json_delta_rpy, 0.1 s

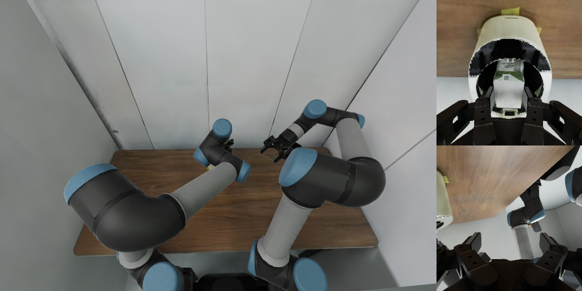R 461 -181 236, -51 77 -38, -86 -43 28, 80. L 584 39 169, 44 1 -90, -2 100 0, 40. Camera -63 73 926, 65 -3 -76, -3 -100 1

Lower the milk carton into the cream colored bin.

{"right": {"grip": 0.95}, "left": {"position": {"x": 1.6, "y": 0.1, "z": -4.7}}}
